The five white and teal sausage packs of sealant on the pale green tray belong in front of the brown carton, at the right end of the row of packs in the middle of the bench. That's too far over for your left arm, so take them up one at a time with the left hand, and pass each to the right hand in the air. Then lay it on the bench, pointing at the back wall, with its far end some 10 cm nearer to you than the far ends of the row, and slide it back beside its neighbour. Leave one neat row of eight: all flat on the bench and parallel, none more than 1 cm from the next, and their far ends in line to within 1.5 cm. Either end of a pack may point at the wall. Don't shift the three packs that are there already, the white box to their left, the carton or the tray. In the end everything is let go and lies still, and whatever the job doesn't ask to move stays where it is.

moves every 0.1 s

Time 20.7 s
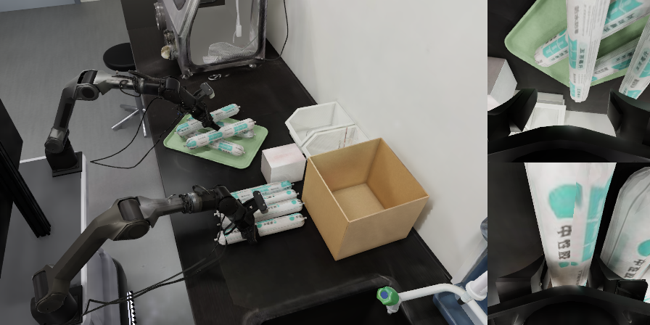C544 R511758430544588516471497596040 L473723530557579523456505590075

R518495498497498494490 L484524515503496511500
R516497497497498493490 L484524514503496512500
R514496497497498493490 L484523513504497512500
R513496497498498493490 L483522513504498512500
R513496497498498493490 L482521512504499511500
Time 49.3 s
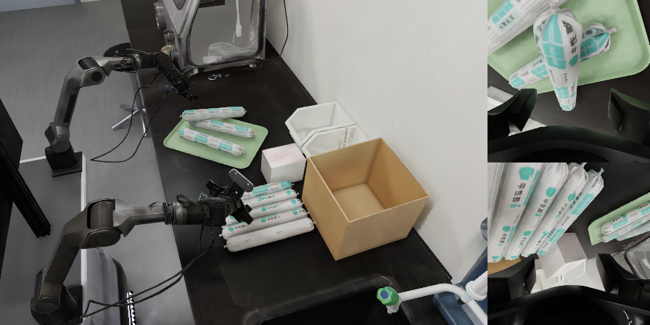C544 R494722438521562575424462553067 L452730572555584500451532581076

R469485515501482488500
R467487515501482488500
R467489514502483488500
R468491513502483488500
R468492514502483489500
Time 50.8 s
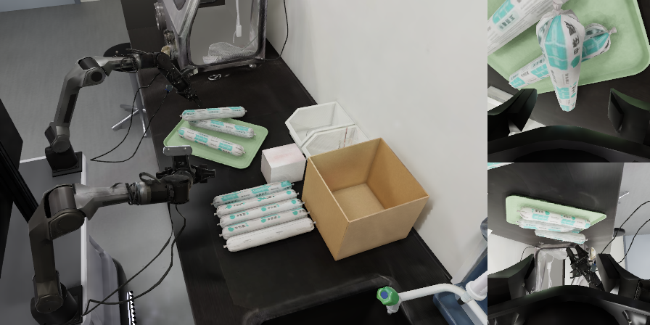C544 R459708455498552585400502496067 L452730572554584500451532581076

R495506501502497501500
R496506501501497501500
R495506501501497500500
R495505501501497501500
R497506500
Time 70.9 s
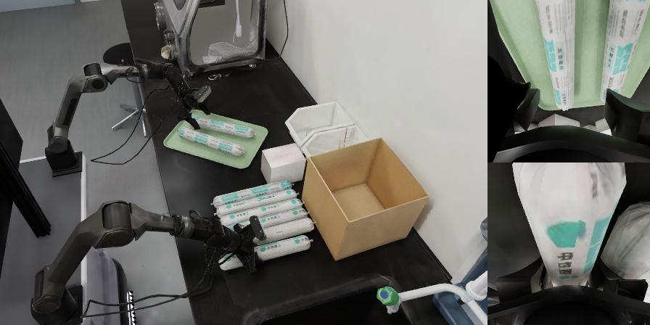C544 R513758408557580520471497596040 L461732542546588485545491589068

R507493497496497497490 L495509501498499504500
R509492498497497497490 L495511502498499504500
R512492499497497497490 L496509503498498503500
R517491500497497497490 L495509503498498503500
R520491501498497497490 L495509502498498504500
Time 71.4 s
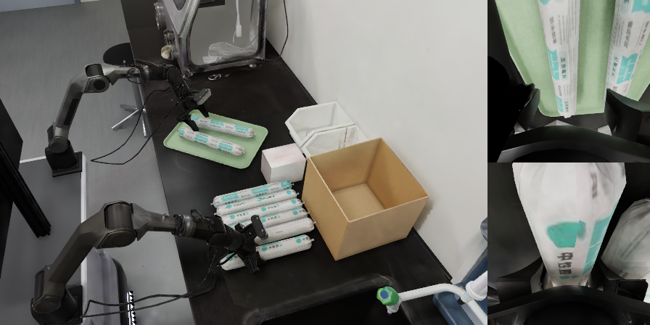C544 R515758408557580519470498595040 L459735542542589484546494589068

R517491500498498497490 L495508501498498504500
R515492500498498497490 L496508501498498503500
R515492500498499498490 L497506502498498503500
R516492501499499498490 L497506502498498503500
R514492500 L497506502499498502500
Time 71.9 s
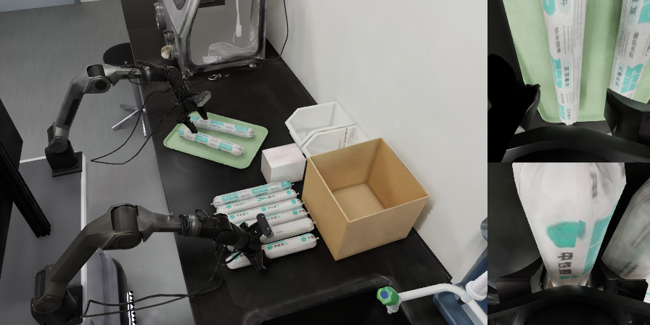C544 R519758409557580519470499595040 L458738542539591483546497589068

R513493500 L497505502499498502500
R513494500 L497505502499498502500
R511495499 L498505502499498502500
R509495499 L498505502499498502500
R508495498 L498504502
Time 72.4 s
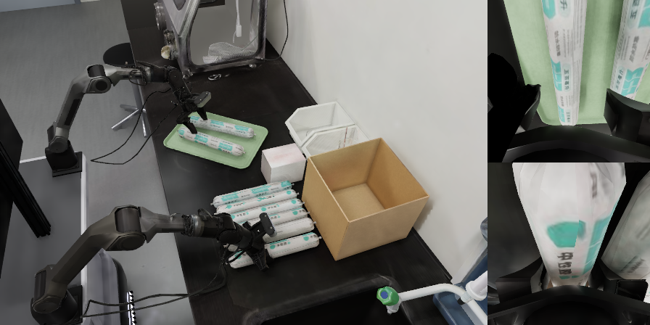C544 R521758410557580519470499595040 L457739543538591483545497589068

R507495498 L498502501
R507495498 L498502501
R507495498 L499502501
R507495498 L499502501
R506495498
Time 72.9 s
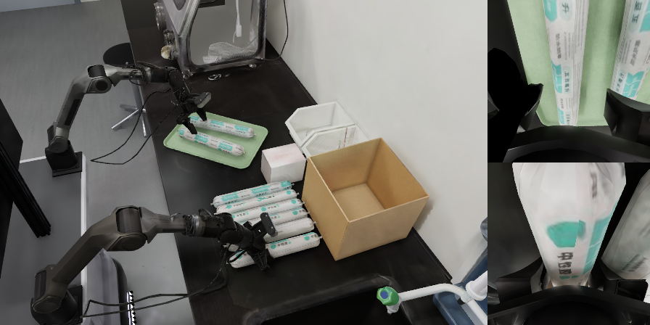C544 R522758410557580519469499595040 L457739543537591483544499590068

R505496498
R504496498
R503496498
R503496498
R503496498
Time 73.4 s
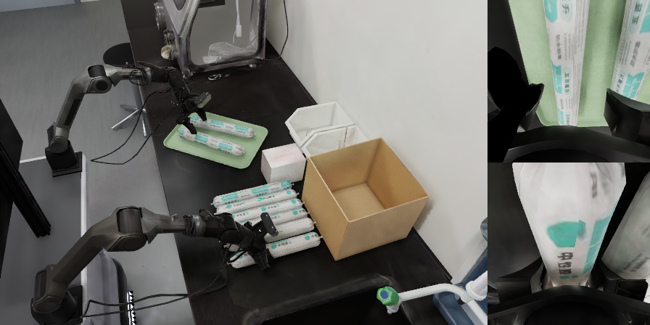C544 R522758410557580519469500595040 L457739543537591483544499590068

R502497498
R502497498
R502497499
R502497499
R502497499
R502497499
R501498499
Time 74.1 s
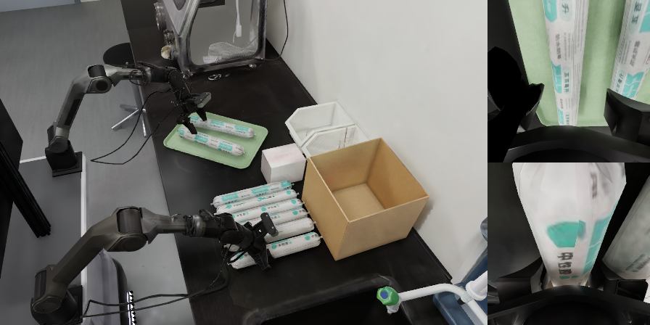C544 R522758410557580519468500595040 L457739543537591483544499590068

R501498500
R501498500
R501498501
R500498501
R500498501
R500498501
R500498501
R500498501500500499514
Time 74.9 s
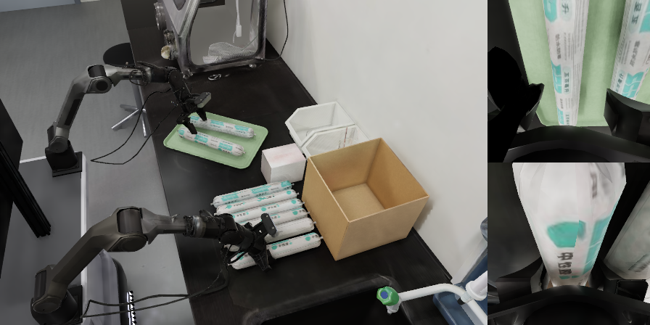C544 R522758410557580519468500595042 L457739543537591483544499590068

R500498501500500499513
R499499502501500501509 L502502500500500499500
R494503504501499504500 L503504501
R494502506506499506500 L506513500500499498500
R495499507510499508500 L510521500
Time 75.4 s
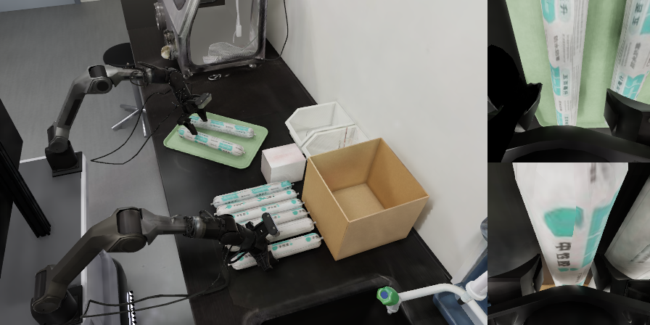C544 R524757410558579521469497595052 L458741543538591484543498590068

R498496507516498509500 L512529498
R499494508519497511500 L511535495
R500496508522495512500 L509532493
R499497509523495513500 L508527491500502499500
R499498509524495513500 L506519492
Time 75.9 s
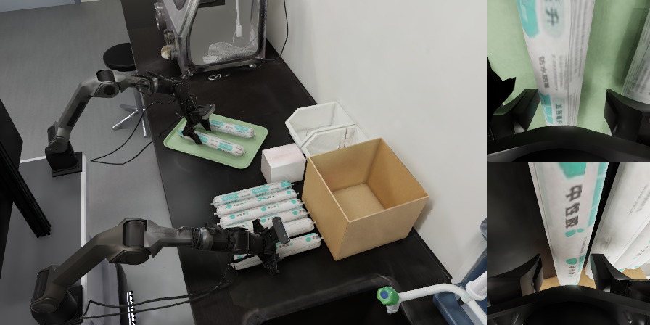C544 R528751410551575542470470590052 L460754543538591484542499591068

R498497509524495512500 L504513493500502500500
R498499510521496511515 L503507494
R497500511519496510515 L502503494
R494503517515497508507 L503500495500501499460
R490505522511497507500 L503499495500501499460
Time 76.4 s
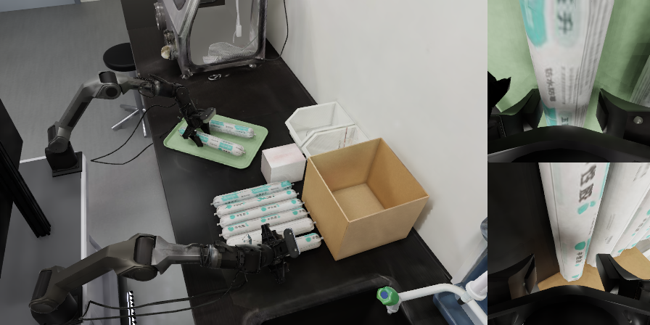C544 R531750408547568556474450583067 L461757542536592483543500590047

R486506531508497506500 L502499496500501499475
R484506538507497505500 L502499497500501499486
R482506542506497505500 L501497497500501499487
R480503544506496505500 L501495496500501499488
R481498538506496504500 L499488496499501500488
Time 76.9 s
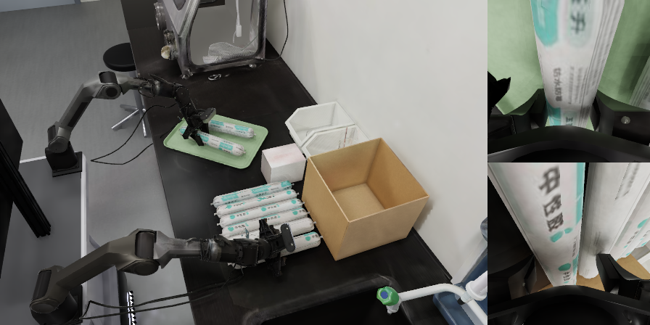C544 R530753415547568556475449583067 L461757542537592483543500590040

R481497533506495505500 L497481495
R482496531506495505500 L492469494
R482496529506494505500 L489458493
R482496527506494506500 L489447493502502497490
R483496525506494506500 L493438495504502493490
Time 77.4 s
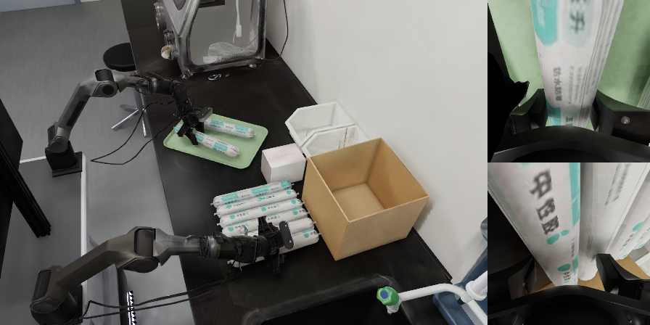C544 R529753417548568556475450583067 L455752540530593481545504589040

R483496522507494506500 L501436494507504489490
R484495520506494506500 L506440491509507487490
R488496509505494505500 L508448487511510486490
R492496498504494504500 L509454484513513485490
R495496490504494504500 L510456484514514484490
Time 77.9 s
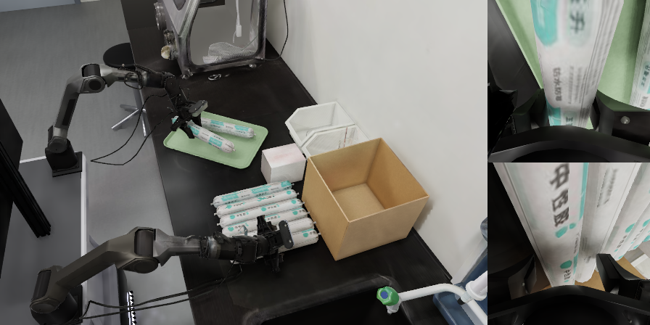C544 R528752418545568558474447581067 L454740534536592485557491582039

R497497485504495504500 L511455484514514484490
R494494485503497504500 L512454485514513483490
R489491488503497505500 L512454486514513483490
R482479494502494504500 L512454486514513482490
R476467498502492503500 L512454486514513482490
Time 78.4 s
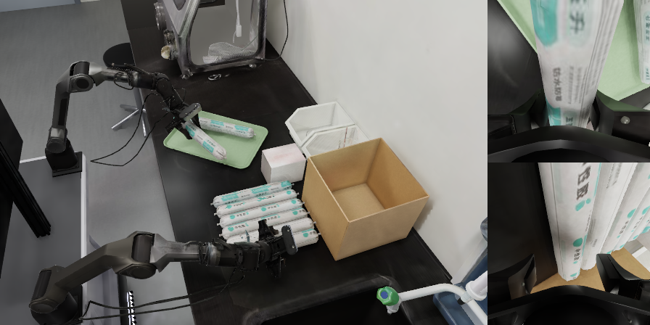C544 R528746411543567560474446580067 L454733526542590490572474565039

R470465507501488500500 L513456487514512482490
R466468516500485498500 L513456487513512482490
R470480518500486499500 L513460492510508484490
R468484525501484499500 L513461494509507484490
R464486531502483499500 L513460494510507483490
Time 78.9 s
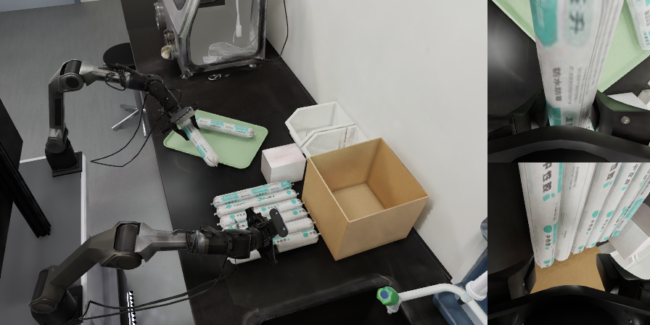C544 R520734414540567563459452577067 L453729519548587492579461547039

R463486533502482498500 L514461494510507483490
R462485535502481497500 L514460492510507483490
R460485535502481497500 L514459491510507482490
R461486533502482498500 L514459492509507482490
R460487533502481498500 L514459492510507482490
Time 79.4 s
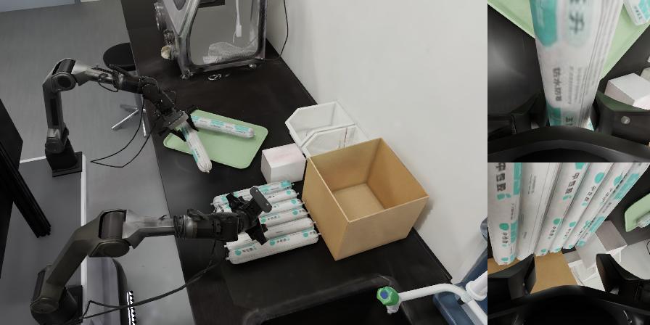C544 R509725425533565569439459568067 L453726514553584493582451531039

R459487533502480498500 L514459491510508482490
R460490531502482498500 L515460492509507482490
R459490531503481498500 L515459492509507481490
R457491532503481498500 L515458491510507480490
R460492530503482499500 L515459492509507481490
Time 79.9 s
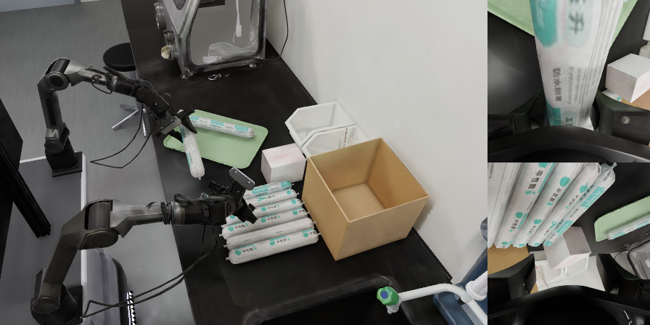C544 R497718435526563573422469554067 L452723509558581494581443514039

R458493531503481499500 L515459491509507480490
R455494531503481498500 L515458490509508480490
R457496528503482499500 L515458491508507480490
R456496529504481499500 L515457491508507480490
R455496530504481499500 L515457490509507479490
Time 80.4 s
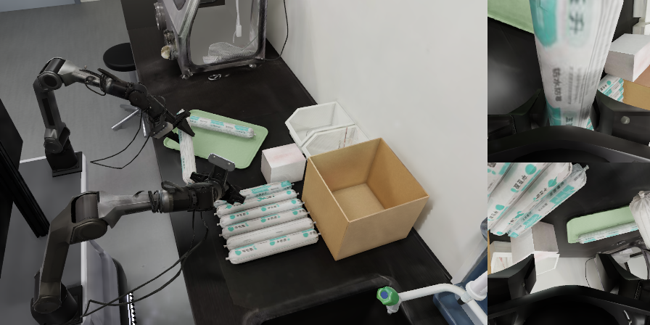C544 R485713444518561577409479537067 L451721503563577493577436496039

R458498527504482500500 L515458491508506479490
R456499528504481500500 L515457490508507479490
R453499528504480499500 L515457489508508478490
R456501525504482500500 L515457491507506479490
R456501525504482500500 L515457490506506479490
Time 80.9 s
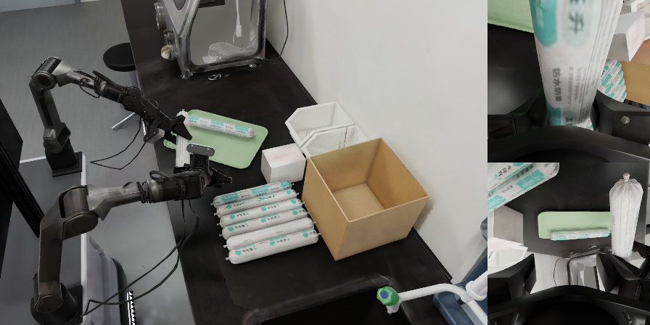C544 R473709453509558581402491517067 L450720498568572491570432478039

R459501523504483501500 L515456490505505479490
R461502521504484502500 L515457491505505479490
R466503517504487503500 L515457493503503480490
R469505515504488504500 L515458494502502481490
R472505513503489505500 L515458496501501482490
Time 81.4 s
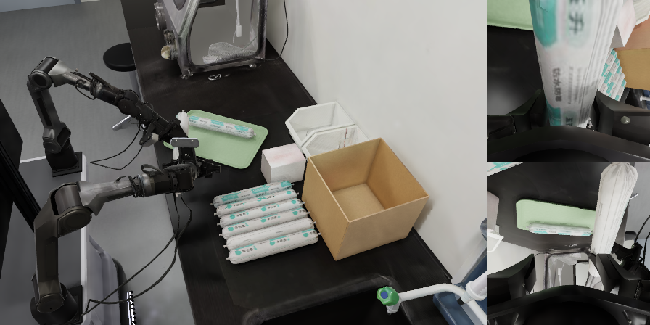C544 R464707459502557582400499503067 L449719494571569489563430466039

R474506513503490506500 L516458497501501482490
R476506511503491506500 L516459497501500483490
R477507510503492507500 L516459498500500483490
R478507510503492507500 L516459498499500483490
R481507509503493508500 L516459499499499483490
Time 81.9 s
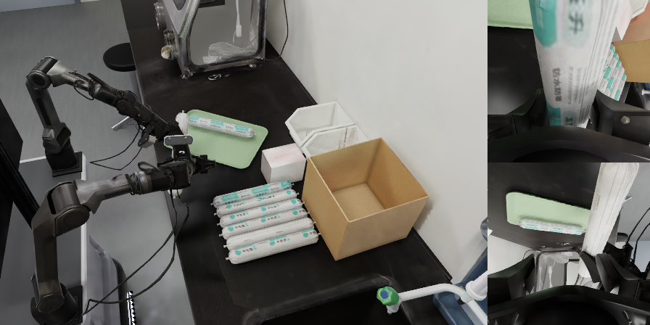C544 R460706461500556583400503497067 L449718492572568488560430461039

R481507508502493508500 L516459499499499484490
R481506508502493507500 L516460499498498484490
R482507507502494508500 L516460500498498484490
R483507506502494508500 L516460500498498484490
R485509505502495509500 L517460501498498484490
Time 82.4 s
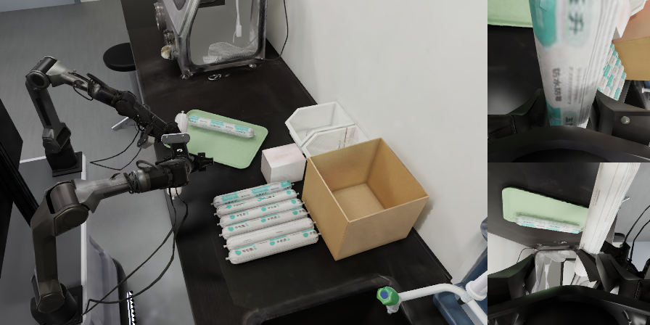C544 R458706462499556583400504495067 L448718492572568487559430460039

R486509505502495509500 L517460502498498484490
R486509505502495509500 L517460502498498484490
R486509505502495509500 L516464502498498486490
R488509504501496508500 L514471502498498489490
R492509503500497506500 L510480502499498492490
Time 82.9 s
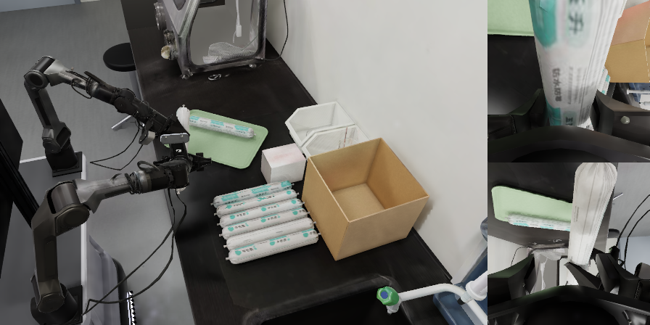C544 R455706463494554584400500493067 L452711492579560487552424461039

R495507501500498504500 L505489502499499495490
R497504501 L502496501
hold
hold
hold
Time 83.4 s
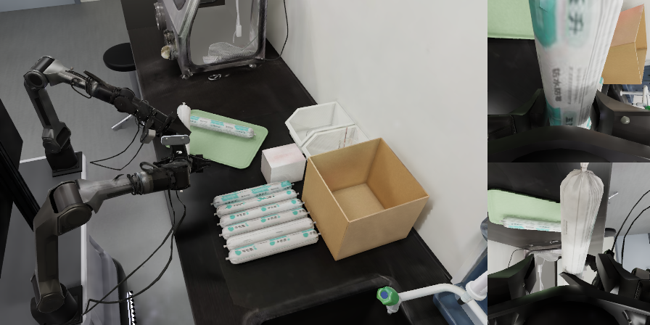C544 R454708463491554584400497491067 L453709492581557487549422462039

hold
R502501504500501499500
R503502508500502499500
R502504518500504499500
R502506527500505498500
R501507533500505498500
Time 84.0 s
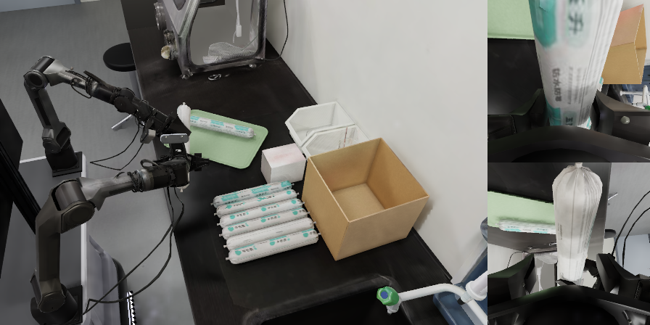C544 R452711469491555583400496492067 L453709492581557487549422462039

R500507536500504498500
R500506532500503498500
R501505526500503498500
R503503518500502498500
R505500512501502497500
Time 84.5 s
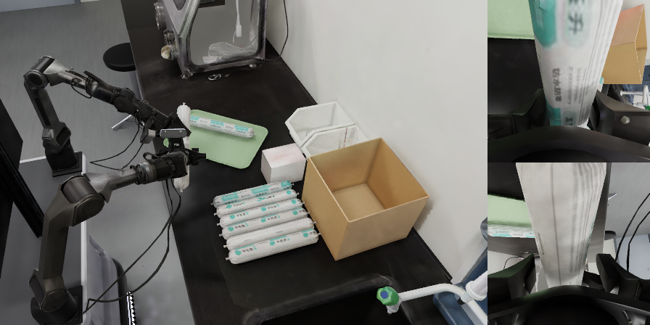C544 R449717480489556582401493492067 L453709492581557487549422462039

R506496506501502497500
R507493503501502496500
R507491502501502496460
R507490502502502496460
R507490502502502496474
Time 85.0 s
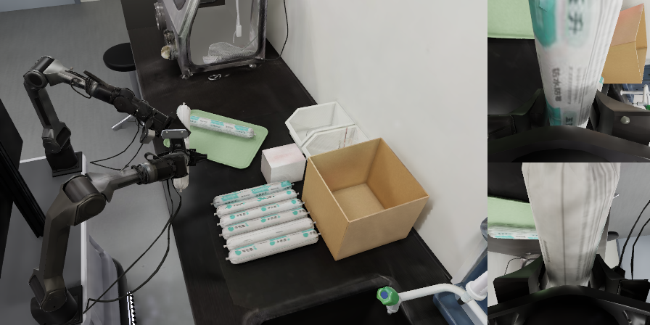C544 R450718481491556582400494493042 L453709491581557487549422462039

R504490502501501497484
R503490502501501497485
R503491502501501497485
R502493501 L500502500
R502494500 L500503500
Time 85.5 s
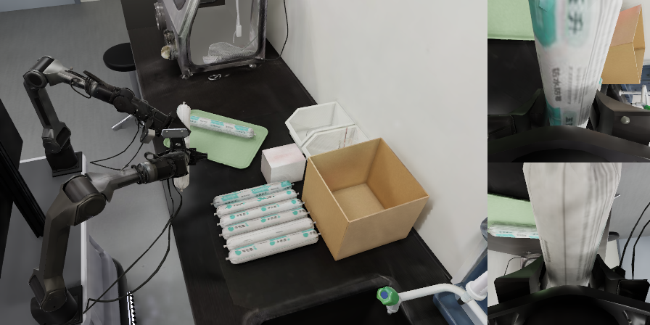C544 R450718481492556582400495493042 L453708492582556487548421462039

R502493501 L499505500500500502537
R502492501502501499490 L498507500500500503537
R502491501 L489508501501500505524
R502489501503501499490 L480513502503501507505
R506491496502503499490 L470509504503501509500
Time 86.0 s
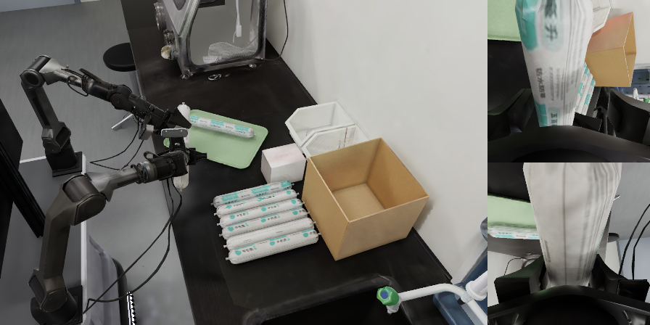C544 R450718481492557582400495493042 L451703492584554488547419466075

R510494492500505500490 L463504507503501509500
R519497481498510500490 L468506510501499510500
R527498470495514501490 L476511512499497511500
R524492475497513500490 L484525511500498513500
R527486473499514499490 L492534512500497515500
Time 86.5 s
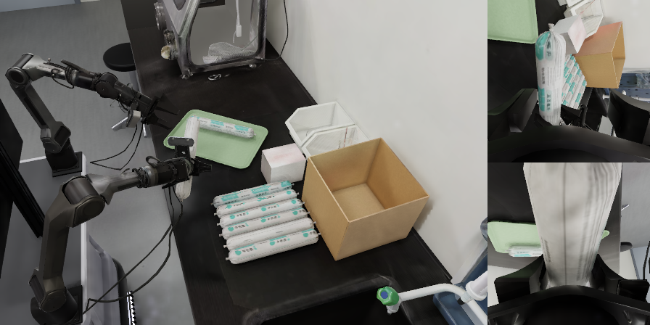C544 R455724473498564577401491505041 L444693495585552489547416472075

R528483471499515498490 L498536513498496515500
R528484469499516499490 L501536514497496515500
R531486465498517498490 L502539514496495516500
R533488463497518498490 L503544514496495517500
R532488464498517498490 L503545513496496518500
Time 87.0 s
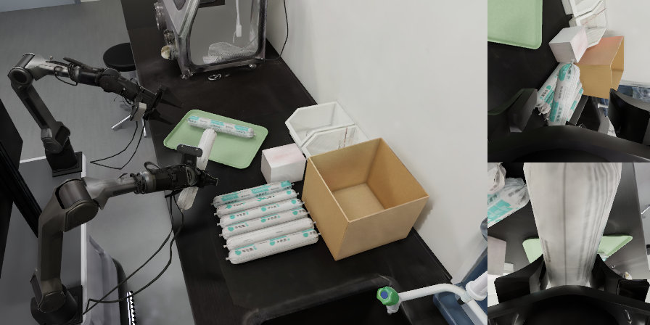C544 R463725461510570570404489524041 L446692501584553492552416483075

R533488463498518497490 L502546514495496518500
R533489462498518496490 L502546514495495518500
R533489462498518496490 L501545513495495517500
R534489461498518495490 L501545512494495517500
R535489460498519495490 L500545513495496518500
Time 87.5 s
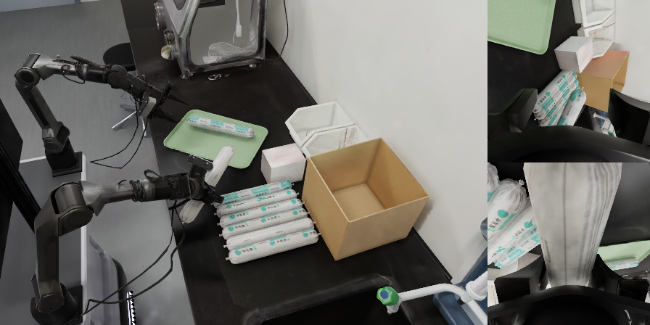C544 R472727446521576562411488545041 L449694507582557494557418496075

R535489459497519494490 L500545513494496518500
R536489458497519493490 L499546513494496517500
R536490457498519493490 L499546512493496517500
R537490456498518492490 L499545512493496517500
R537490455498518491490 L499545512493496517500
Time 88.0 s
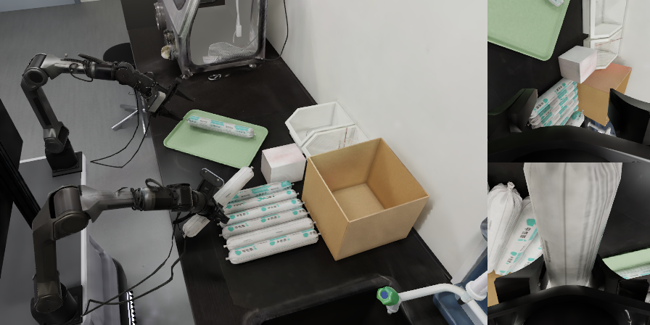C544 R480730431531580551424489564041 L452696513579561496561421510075

R537489454497518491490 L498545512493496517500
R537489454497519490490 L497545511492496517500
R531486466498514490490 L495543506494498516500
R531486465498513489490 L495543506494498516500
R532487462497514488490 L495543507493498516500
